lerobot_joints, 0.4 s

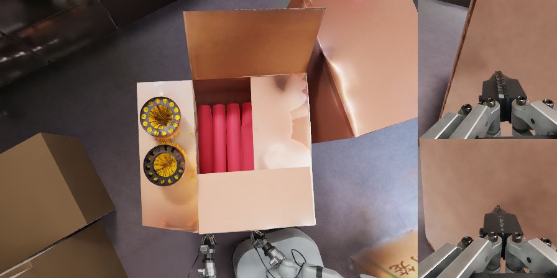R joints -64 78 -40 75 0 -1 39, 326 153 487, 82 41 -39, 54 -78 31, 0. L joints 91 -58 -25 -74 -55 -18 26, 366 356 488, 90 -23 -37, -6 -91 40, 0. Camera 723 268 1794, 8 -2 -100, -24 -97 0
{"right_j1.pos": -64.5, "right_j2.pos": 77.7, "right_j3.pos": -40.2, "right_j4.pos": 74.8, "right_j5.pos": 0.4, "right_j6.pos": -1.0, "right_j7.pos": 39.1, "right_grip.pos": 0, "left_j1.pos": 91.0, "left_j2.pos": -57.7, "left_j3.pos": -24.9, "left_j4.pos": -74.3, "left_j5.pos": -54.9, "left_j6.pos": -17.9, "left_j7.pos": 26.0, "left_grip.pos": 0}

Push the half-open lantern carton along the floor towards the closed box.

{"right_j1.pos": -61.2, "right_j2.pos": 79.2, "right_j3.pos": -40.9, "right_j4.pos": 75.2, "right_j5.pos": 2.0, "right_j6.pos": -3.2, "right_j7.pos": 37.4, "right_grip.pos": 0, "left_j1.pos": 90.0, "left_j2.pos": -54.7, "left_j3.pos": -23.5, "left_j4.pos": -76.1, "left_j5.pos": -55.9, "left_j6.pos": -16.2, "left_j7.pos": 24.9, "left_grip.pos": 0}
